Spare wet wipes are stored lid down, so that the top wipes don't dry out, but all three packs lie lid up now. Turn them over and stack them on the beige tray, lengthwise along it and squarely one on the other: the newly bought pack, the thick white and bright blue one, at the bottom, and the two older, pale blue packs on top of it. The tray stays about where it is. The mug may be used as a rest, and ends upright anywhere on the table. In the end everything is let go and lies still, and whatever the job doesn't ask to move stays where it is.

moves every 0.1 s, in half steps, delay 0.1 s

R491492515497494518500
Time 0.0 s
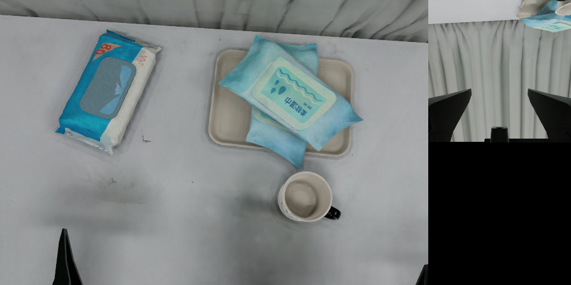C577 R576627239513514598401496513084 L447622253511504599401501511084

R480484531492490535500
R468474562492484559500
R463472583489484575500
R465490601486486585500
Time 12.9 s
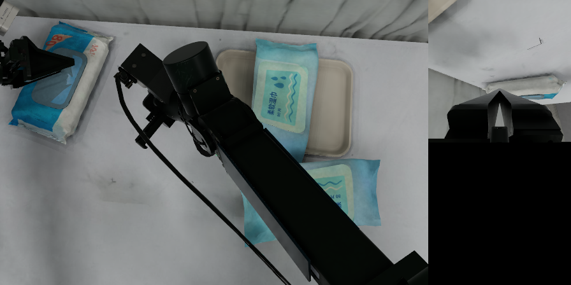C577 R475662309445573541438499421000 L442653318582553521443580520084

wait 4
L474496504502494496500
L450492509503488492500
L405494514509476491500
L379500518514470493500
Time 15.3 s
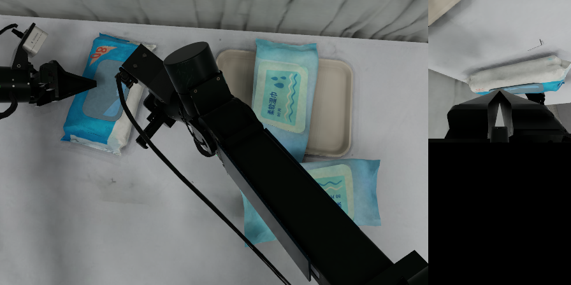C577 R476662309446573541438499421000 L447666314582555517442579519084

hold
hold
R496522504 L502510504498496502500
R495542508 L503518510498492502500
R487562509 L503524514498490502500
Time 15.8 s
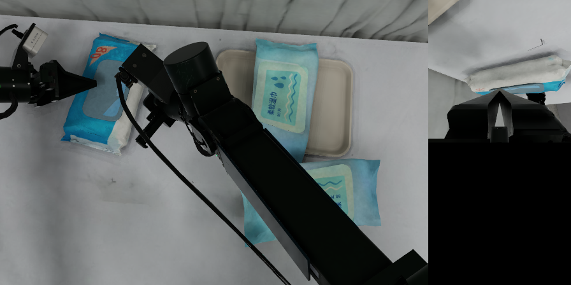C577 R475664309445573542438499421000 L447667314582555518442580518084

R481566509 L503522518500490502500
R471542512 L501514512500494502500
R460522509 L500512506
R456508505 L498512500
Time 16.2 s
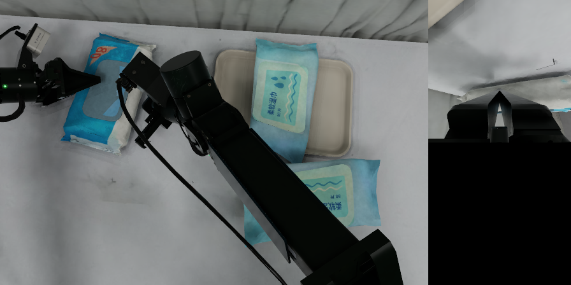C577 R472673312446573542438499421000 L448669316581554522443581515084

R460508503 L498512500
R462506498 L498510500
R460504495 L500512498
R463502488 L502510496
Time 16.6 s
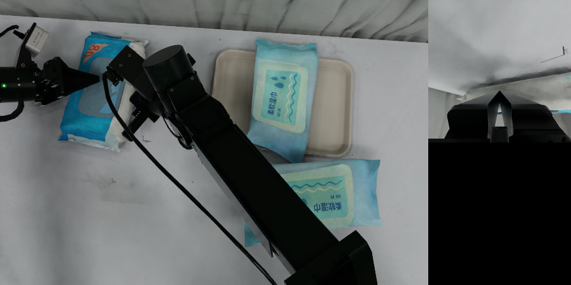C577 R468674315448574543436500423000 L447669317581554523442580515084

R467500484498494504500 L502510496
R469498482498492504500 L498496496493500492500
R469498482498492506500 L496482498493500482500
R469498480500492506500 L496472498492500476500
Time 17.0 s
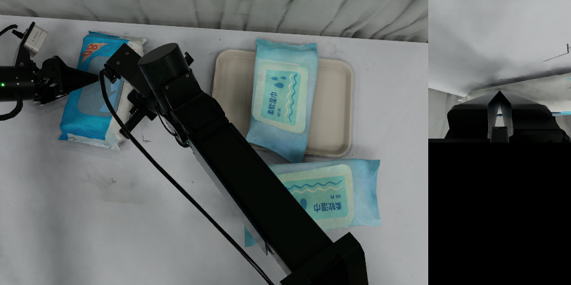C577 R468675315449574544435501424000 L447669317581554522442580514084

R469496482500492506500 L496462498494500472500
R473492484498492504500 L500458498496500474500
R484488493500494506500 L504452502500500472500
R492494499 L508446505502500472500
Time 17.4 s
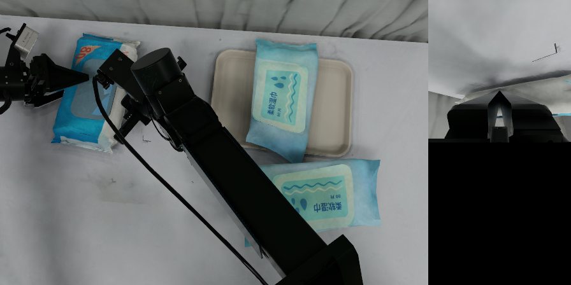C577 R465675313448574542437500422000 L444668317585550519448585509084

R498494502 L514440507504500470500
R500490504 L519432509507498478492
R500492504 L523424511509498485492
R500496504506500506500 L531422510512498493490
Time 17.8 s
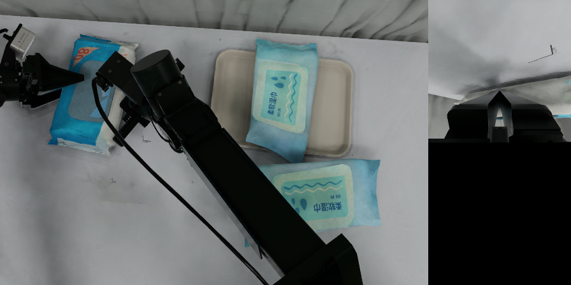C577 R464676312446574541438498421000 L442667316586548517451587507081

R500500504509500509500 L539424509514498501494
R498502506513500515500 L533440510512498497500
R494500506515500519500 L527448510507500488500
R492492507513500515500 L520458507505500482500
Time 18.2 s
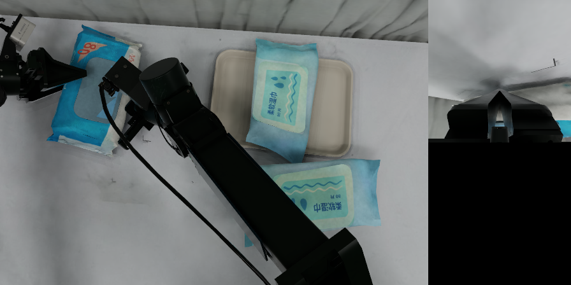C577 R465678312444571543438499421000 L445662316582554519443582510074

R495486508509500507500 L518460505505500482500
R496488506 L518462505505500482500
R498488506 L518462505505500482500
R498488506 L518462505505500484500
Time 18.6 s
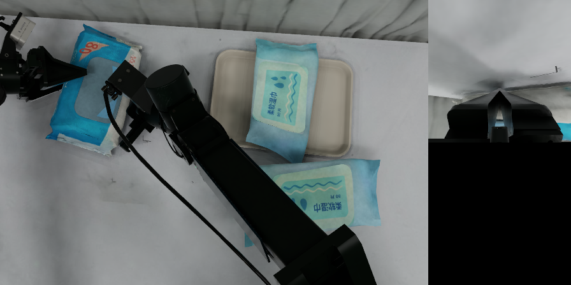C577 R464678312440566546439499421000 L445661316582554519443582510074

R498488506 L516466503505500484500
R496488504 L514472503503500488500
R496492504 L512482501503500490500
R496494502 L506492502
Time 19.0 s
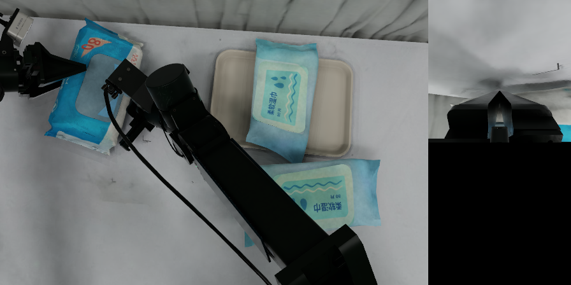C577 R464678313440565546438499421000 L446657317585549521449585512074

R498496502 L504498500
R498496502
hold
hold
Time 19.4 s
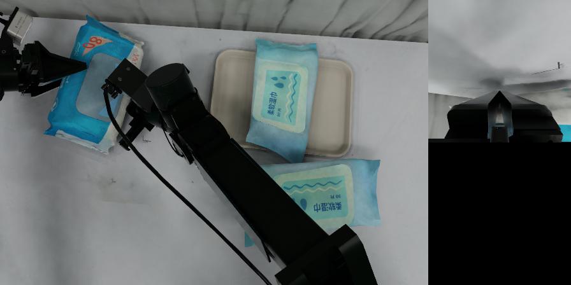C577 R464677313440565546438499421000 L447656317586547521450586512074

hold
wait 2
L508508497501500510500
L516514495503500520500
L522518497506500528500
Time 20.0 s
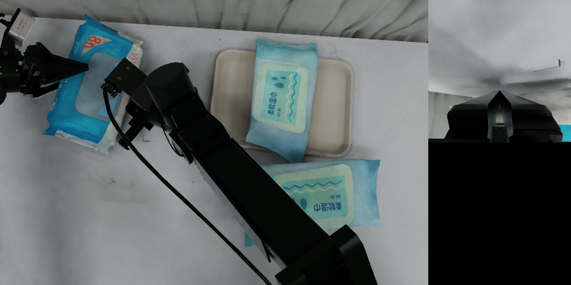C577 R464677313440565547438499421000 L448657316585548521449585513074

L524522498506500528500
L512516501503498518491
L502510504503498510491
L494504504502498504493
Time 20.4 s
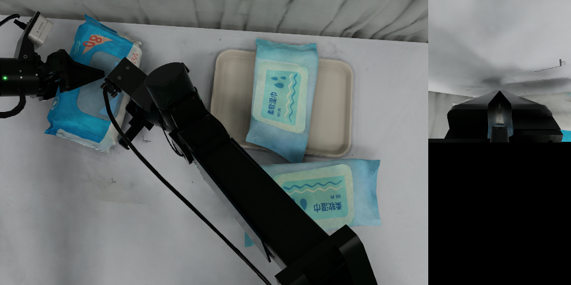C577 R464677313440565547438500421000 L452659315578558522438577515069

L496502504
L496502504
L496502502
L496500502
L496502502500500502460
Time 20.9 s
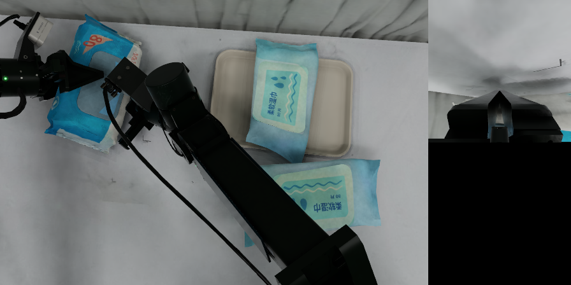C577 R464677313440565547438500421000 L452659315578558523438577515066

L496502502500500502460
L502496502500500498460
L504498500500502498460
L504498500500500498460
